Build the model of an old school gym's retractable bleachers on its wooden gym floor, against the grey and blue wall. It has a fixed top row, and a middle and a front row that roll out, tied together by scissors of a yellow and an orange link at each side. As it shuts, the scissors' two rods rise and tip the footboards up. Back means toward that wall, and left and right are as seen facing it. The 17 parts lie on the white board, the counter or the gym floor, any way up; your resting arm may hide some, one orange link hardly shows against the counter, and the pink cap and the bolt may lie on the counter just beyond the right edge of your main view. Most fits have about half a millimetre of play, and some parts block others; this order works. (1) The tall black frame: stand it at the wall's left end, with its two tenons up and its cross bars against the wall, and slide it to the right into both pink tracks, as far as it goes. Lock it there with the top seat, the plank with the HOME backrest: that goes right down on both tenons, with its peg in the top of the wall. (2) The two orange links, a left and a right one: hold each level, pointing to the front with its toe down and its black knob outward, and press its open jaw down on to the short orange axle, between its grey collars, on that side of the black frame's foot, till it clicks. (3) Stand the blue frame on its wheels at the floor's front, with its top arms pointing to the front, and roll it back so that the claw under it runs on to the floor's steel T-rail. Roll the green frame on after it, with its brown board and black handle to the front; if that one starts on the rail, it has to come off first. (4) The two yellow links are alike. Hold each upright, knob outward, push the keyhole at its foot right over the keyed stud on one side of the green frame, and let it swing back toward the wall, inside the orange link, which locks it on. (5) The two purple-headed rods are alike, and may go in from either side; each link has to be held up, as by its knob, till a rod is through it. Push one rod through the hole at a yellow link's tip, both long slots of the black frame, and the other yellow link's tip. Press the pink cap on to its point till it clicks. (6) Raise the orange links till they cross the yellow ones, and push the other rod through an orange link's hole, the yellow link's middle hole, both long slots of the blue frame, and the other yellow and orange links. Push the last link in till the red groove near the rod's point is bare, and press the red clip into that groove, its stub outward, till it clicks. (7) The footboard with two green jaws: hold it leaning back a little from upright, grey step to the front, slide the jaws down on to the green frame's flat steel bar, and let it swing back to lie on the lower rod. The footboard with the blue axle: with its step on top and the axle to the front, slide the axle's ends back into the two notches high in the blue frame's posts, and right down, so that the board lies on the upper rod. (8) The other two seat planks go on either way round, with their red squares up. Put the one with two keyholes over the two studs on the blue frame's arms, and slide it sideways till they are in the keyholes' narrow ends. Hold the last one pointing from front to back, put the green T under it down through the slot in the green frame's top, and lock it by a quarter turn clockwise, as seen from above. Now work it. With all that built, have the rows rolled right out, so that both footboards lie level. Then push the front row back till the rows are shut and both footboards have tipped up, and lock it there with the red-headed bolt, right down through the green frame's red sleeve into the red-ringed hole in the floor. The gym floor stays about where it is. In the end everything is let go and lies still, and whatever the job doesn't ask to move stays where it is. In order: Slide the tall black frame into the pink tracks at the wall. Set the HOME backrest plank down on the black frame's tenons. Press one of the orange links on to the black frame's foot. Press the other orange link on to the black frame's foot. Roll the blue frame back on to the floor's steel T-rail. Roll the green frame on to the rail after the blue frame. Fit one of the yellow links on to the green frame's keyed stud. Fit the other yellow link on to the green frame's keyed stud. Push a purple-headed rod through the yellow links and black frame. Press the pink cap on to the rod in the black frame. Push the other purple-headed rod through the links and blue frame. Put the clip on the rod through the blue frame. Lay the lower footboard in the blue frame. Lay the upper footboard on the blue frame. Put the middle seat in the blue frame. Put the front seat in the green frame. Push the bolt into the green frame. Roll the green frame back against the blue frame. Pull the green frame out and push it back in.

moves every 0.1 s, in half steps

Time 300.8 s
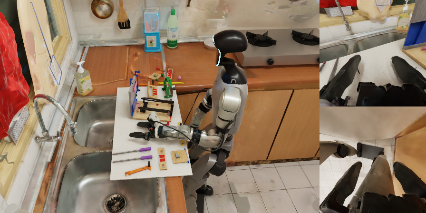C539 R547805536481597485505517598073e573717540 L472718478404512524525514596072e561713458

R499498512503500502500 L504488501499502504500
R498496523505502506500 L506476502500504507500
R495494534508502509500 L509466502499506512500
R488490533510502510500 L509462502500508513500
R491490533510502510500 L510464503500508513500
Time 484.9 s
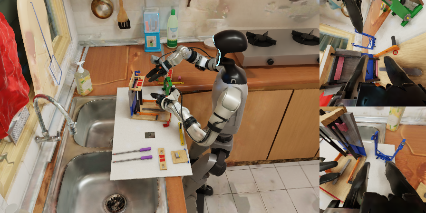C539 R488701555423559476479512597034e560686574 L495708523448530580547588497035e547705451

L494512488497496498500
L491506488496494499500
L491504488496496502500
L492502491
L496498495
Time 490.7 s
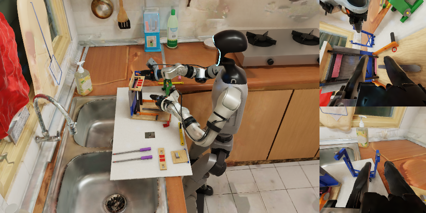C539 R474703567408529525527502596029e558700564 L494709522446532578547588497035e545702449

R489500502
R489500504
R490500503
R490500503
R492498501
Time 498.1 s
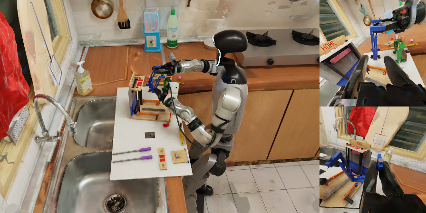C539 R493684549404498471472486595006e580697576 L501694522458507590585537537035e552709454

R507498498 L505500504
R507498498 L505502504
R507496498500498503495 L505502504501502496500
R506496499 L506500502504502495500
R506496499502498504495 L508500503504502495500
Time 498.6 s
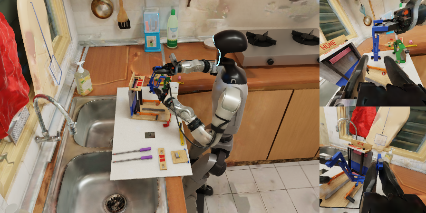C539 R494684548405497470470486594006e581697576 L501693521458506591586535537035e553710454

R507496498 L508500503
R507496498503498502495 L505500504
R507496498 L505500504502502497500
R506496499 L505500504
R506498499 L505500504
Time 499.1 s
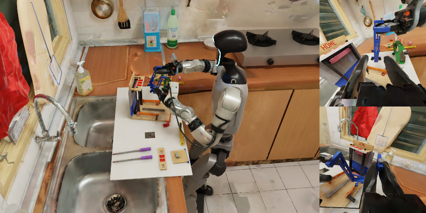C539 R495683547405497468469484594006e581696576 L502693522458506591586533538035e553710455

L506502502
L506502502
L505502504
L503502502
hold
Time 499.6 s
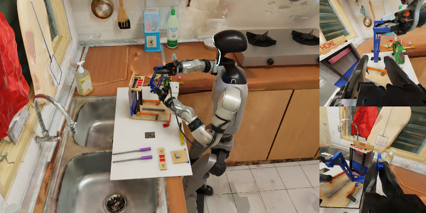C539 R496683547405497468469484594006e581696576 L502693522459505591587533538035e553710455

hold
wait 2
L496502512501502498500
L491504526
L486504532501504498500
L487504528
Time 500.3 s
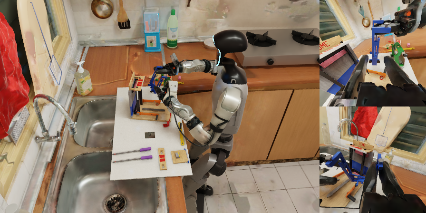C539 R496683548405497468469484594006e582696576 L501693526461505592588531535035e551710457

L486504522
L490502513
L492500511
L493498512
L491498516
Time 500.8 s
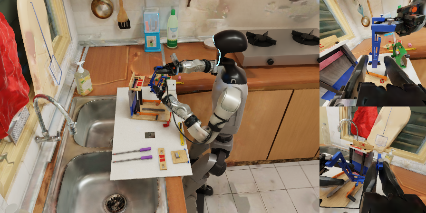C539 R496683548405497468469484594006e582696576 L500694529462506592589531535035e549709459

L489498514
L490498513
L492498507
L495498504
L496496502
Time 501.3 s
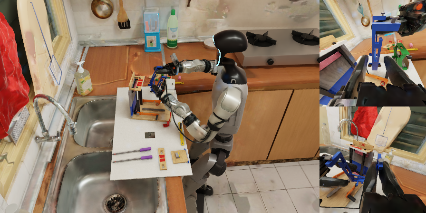C539 R496683548405497468469484594006e582696576 L499695531461506592589531535035e548709461

L496496502
L496496502
L497496500
hold
L499496502
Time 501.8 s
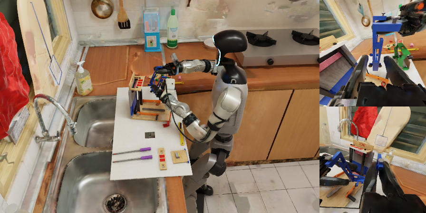C539 R496683548405497468469484594006e582696576 L499694531461506592588532535035e548709461

L499494502
L500496500
hold
hold
hold
hold
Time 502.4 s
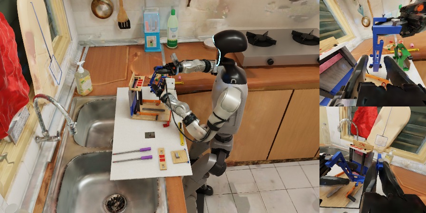C539 R496683548405497468469484594006e582696576 L499694531461506592588532535035e548709461

L498500499501500498465
L498500499501500498465
L498500499500500500479
L498500499500498500486
L498500499500498500486
L498500499500498500486
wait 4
R500500500500500500523
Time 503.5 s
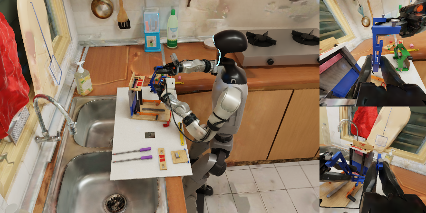C539 R496683548405496468469484594009e582696576 L499694531460506592588532536015e548709461

R500500500500500500523
R500500500500500500517
L505498504
L503498502
L503498502
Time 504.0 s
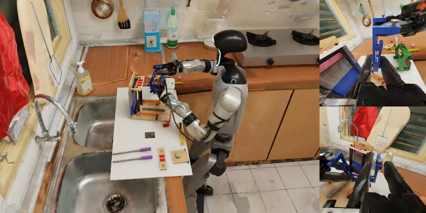C539 R496683548405496468469484594028e582696576 L498694531460506591588532536015e548709461

hold
hold
hold
R508502503
R515502504
R519500504
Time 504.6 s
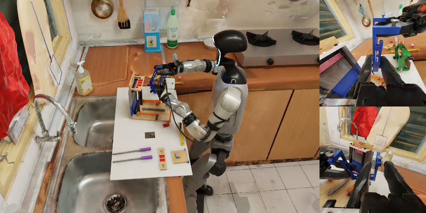C539 R497684548405497469470484594028e583696576 L499694531460506592588532536015e548709461

R518496503
R516498502
R516498502
R512498501
R512496501
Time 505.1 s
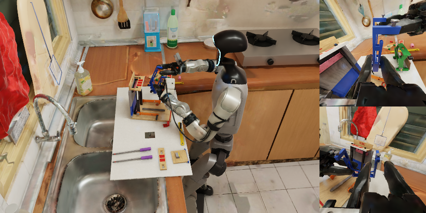C539 R500684549405496470471483594028e587696576 L499694531460506592588532536015e548709461

R510498500
R512500501
R510500500
R509498502
R507498500
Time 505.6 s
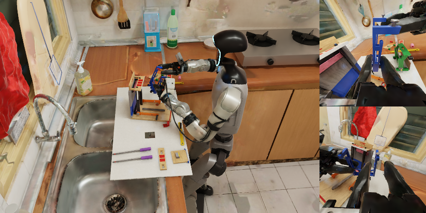C539 R502684550405496469471483594028e589695576 L499694531460506592588532536015e548709461

R507500500
R507502500
R507500500
R507500500
R507500500
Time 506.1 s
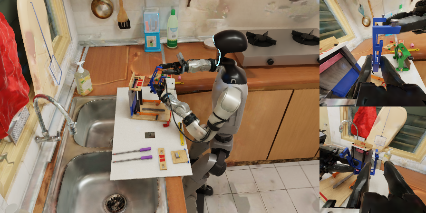C539 R504684551405496470471483594028e591695576 L499694531460506592588532536015e548709461

R506502499
R506500499
R507500500
R507502500
R507502500
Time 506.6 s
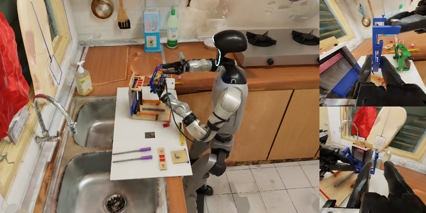C539 R505684551405496469471483594028e592694576 L499694531460506592588532536015e548709461

R506500499
R504500498
hold
hold
hold
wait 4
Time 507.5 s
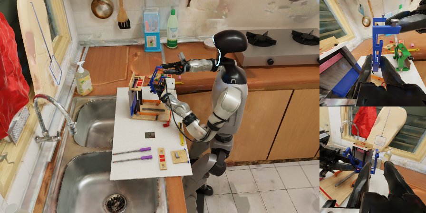C539 R505684551405496469470484594028e593694576 L499694531460506592588532536015e548708461

R511508496507496500500 L500498493500506497490
R520514493514492501500 L502496484496512495490
R526514492520492503500 L501494478496514492490
R523506490519492504500 L500496477496512492490
R520508487519490504500 L504504475496512489490
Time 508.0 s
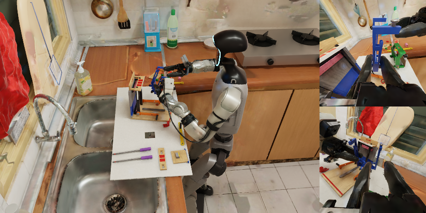C539 R509687549407499464465476591028e597693576 L499693529468509594591530528015e546707459

R519512484519488504500 L506512472493514490490
R519518482520488503500 L508514469491514488490
R518518483520490503500 L507514470493514490490
R516520482519490502500 L508512469494514488490
R516524479516488502500 L508512469494512488490
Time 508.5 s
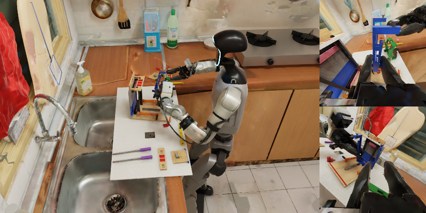C539 R514690545411504455457463582028e600692576 L501696522481518597596524515015e545705454

R516526479517486500500 L509510467496512489490
R516528482516488499500 L509510467494512488490
R512526487513492500500 L506508472494510491490
R512526487511492498500 L508506473497508490490
R512528487512490497500e502492501 L509504474497508490490
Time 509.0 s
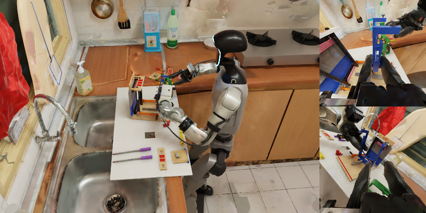C539 R517694541415508448451454574028e601691575 L504698517491523597598518505015e544703450

R514532485512490497500 L510504470498510489490
R514534485514490498500 L511506468497510488490
R514534485512490497500 L511506468497510488490
R514534485512490497500 L512508471498508486490
R512534487511490496500 L512508474499506484490
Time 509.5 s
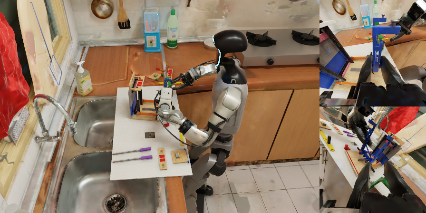C539 R519700538420514442444448565028e602691576 L507699512501526597599511497015e545702447

R513534490511492496500 L511508478501506486490
R512532491511492496500 L511508478500504487490
R510530490511492496500 L510508480500504487490
R509528492509492494500 L509506482500504490490
R508524493508494496500 L506504485500502490490
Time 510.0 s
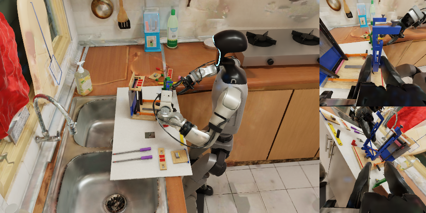C539 R521705535424521439439445557028e601691576 L510701509507526596600503492015e546701446

R506522495507496498500 L502508487500500493490
R505520496507496498500 L500508490
R505520496505496496500 L498510493
R505518496505496496500 L498510493e502494487
R504518498505496496500 L496510495e502492487
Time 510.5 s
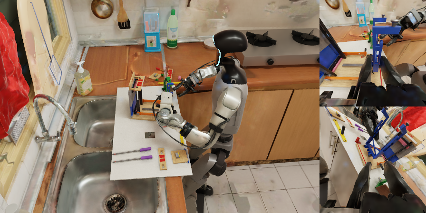C539 R523708535426524437437444553028e601691576 L510703508509526596600502491015e546701445

R504516498505496496500 L499508494
R504516498 L500506497
R502516497504498498500 L496506495
R501514498 L496506495
R501512498504498498500 L496506495
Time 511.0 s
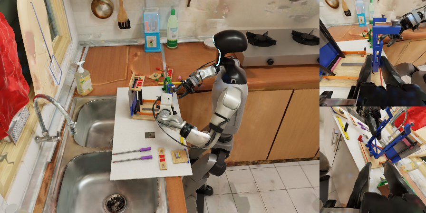C539 R523711534428527436435442549028e601691576 L510704508509526596600501490015e546701444

R503512500 L496506495
R503510500 L496506495
R503510500 L496508495
R502512497502498497500 L498506493
R501512498 L498506493
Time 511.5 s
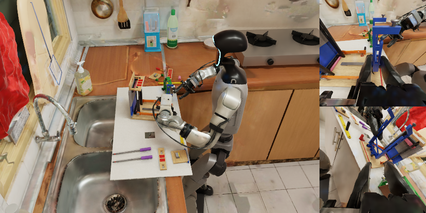C539 R523712534429528436434442548028e600691576 L510705508509526596600501491015e547701444

R501512498 L498506493
R503512500502500497500 L496506495
R503512500 L496506495
R503512500502500497500 L498506496e502494491
R503512500502498497500 L498506496e502494491
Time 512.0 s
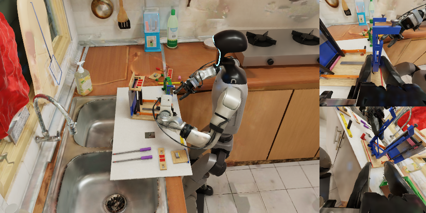C539 R524713534429530436433442546028e600691576 L510706508509526596600502491015e547701444

R503510500 L499504494
R500508500 L496500495
R501506498 L496500495
R500506500 L495500494
R500506500 L496500495
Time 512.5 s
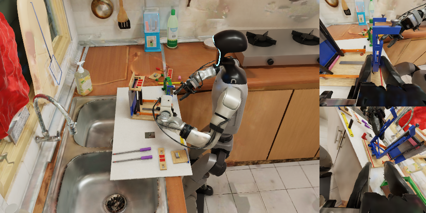C539 R524713533430530435432442545028e600691576 L510707508509526596600501490015e547701443

R500504500 L496500495
L498498496
hold
hold
hold
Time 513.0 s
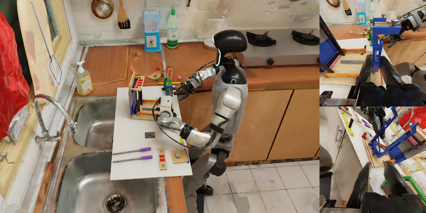C539 R524714533430531435432442545028e600691576 L510707508508526596600500492015e547701443

hold
L501504498
L501508498499504502490
L501510498
L500514500
L502510501
L503506502
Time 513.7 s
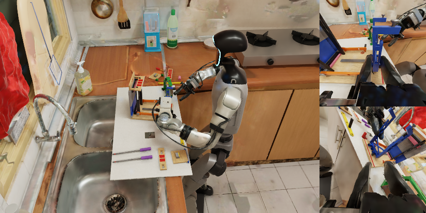C539 R524714533430531435432442545028e600691576 L510708507508526596600501491015e547701443

L503504502
L503504502
L503504502
L503504502
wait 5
L496500502
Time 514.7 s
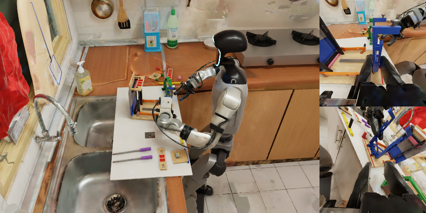C539 R524714533430531435432442545028e600691576 L510709507509526596600501490015e547701444

L493498502
L489498502
L489498502
L489498502
L489498502
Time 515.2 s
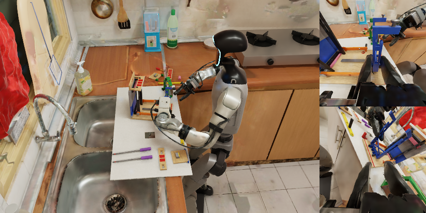C539 R524714533430531435432442545028e600691576 L508709508509526596600501490015e546701444

L486498502
L486498502
L488498503
L489498502
L486498502e486486499
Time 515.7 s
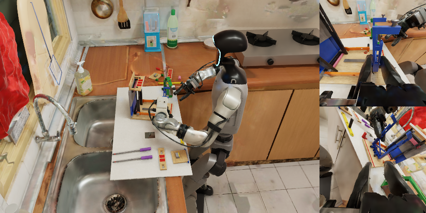C539 R524714533430531435432442545028e600691576 L506709508509526596600501490015e544700446

L483498502e483484500
L486498502
L483498502
L483498502
L486498502
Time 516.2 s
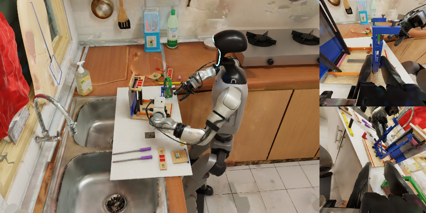C539 R524714533430531435432442545028e600691576 L503709508509526596600501490015e541698447

L484498501
L483496502
L483498502
L485498504
L483498502502500501490
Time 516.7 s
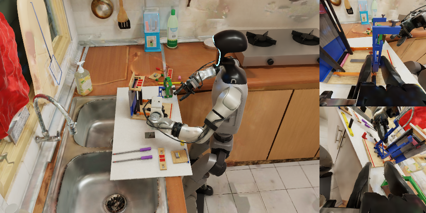C539 R524714533430531435432442545028e600691576 L500709509510526596599501490015e539697448

L485496504
L485496504e486484502
L485496504e483482502
L485496504
L483498502
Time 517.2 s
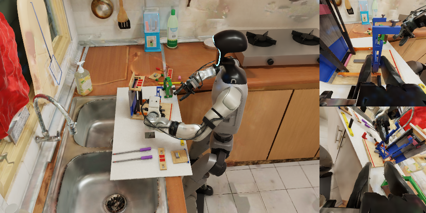C539 R524714533430531435432442545028e600691576 L497709509510526596599501490015e536695450

L483498502
L485496504
L485496504
L484496505
L485496504
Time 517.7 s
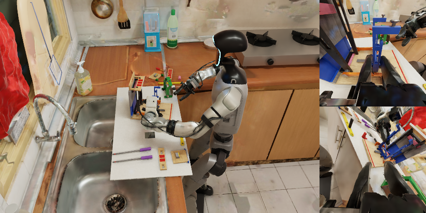C539 R524714533430531435432442545028e600691576 L494709510510526596599500490015e534693452

L485496504
L485496504
L485496504
L484496505
L482496504
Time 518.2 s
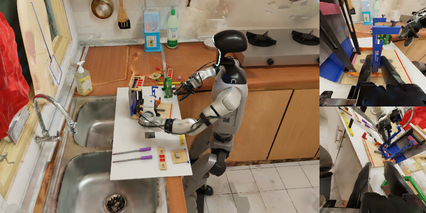C539 R524714533430531435432442545028e600691576 L491709510510526596599500490015e532692455

L485496504
L490496503
L495496504
L498496503
L498496503
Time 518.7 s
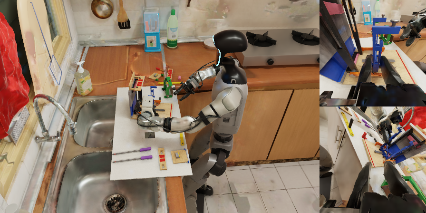C539 R524714533430531435432442545028e600691576 L490709510510525596599501490015e530690457

L498496503e495488496
L498496503e495490496
hold
hold
hold
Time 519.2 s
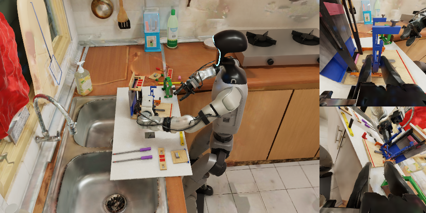C539 R524714533430531435432442545028e600691576 L490709510510526596599501490015e530689457

hold
L497498500
L496498502
L497498500
L499498502
hold
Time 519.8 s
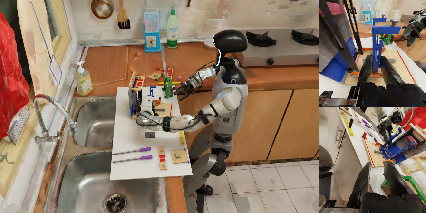C539 R524714533430531435432442545028e600691576 L489709510509526596600501490015e530689457

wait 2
L500498500502500501523
L500500500500500500523
L500502497498500499518
L499506494
L499506494
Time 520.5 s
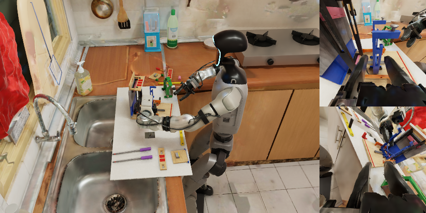C539 R524714533430531435432442545028e600691576 L489708511510525596599502490037e529689458

L499506494
L501504496
L500504497
hold
hold
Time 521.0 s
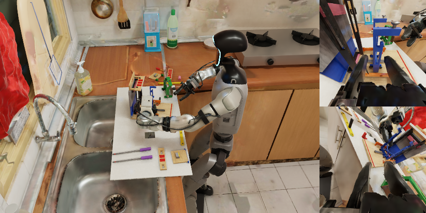C539 R524714533430531435432442545028e600691576 L489708510509526596600501490037e530689457

hold
hold
R498490503498500499500 L501498498500498500500
R495478506495500496500 L499498494501494498500
R494468508492500494500 L499496492503494500500
R493464510490502493500 L498492493503492500500
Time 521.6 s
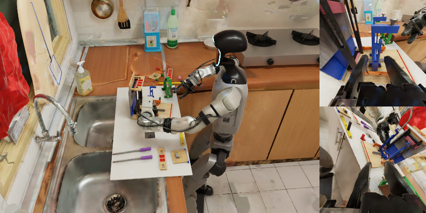C539 R523711534431531434431444546028e599689577 L489709509507526596600500492037e531690456

R493464510492502494500 L496490492503492500500
R496468509492502494500 L499490492503492500500
R496472509492500494500 L498490493503494500500
R497478508494500495500 L498492496
R493484510494502495500 L496492495503496500500
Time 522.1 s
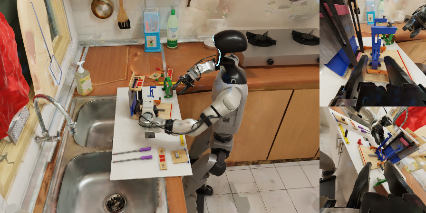C539 R522705536432530433429450550028e599686578 L489708508503526597600500496037e532691452

R490486513495504496500 L498494493503494500500
R488488516495502496500 L498494493503494500500
R487490518495504496500 L496492495503494500500
R487492518495504496500 L496492495
R489492514495504496500 L496492495
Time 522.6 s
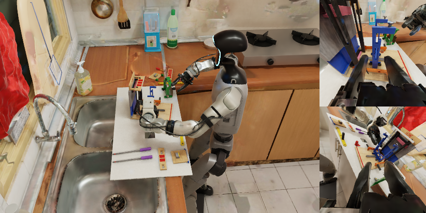C539 R520703538432528433429453553028e598686579 L489708507501525597600500499037e533691451

R491492516496502495500 L496494495503496500500
R492494514 L498494493
R492494514497504498500 L498494493503494500500e504494485
R490494513 L498494496e502492487
R490494513 L500496497
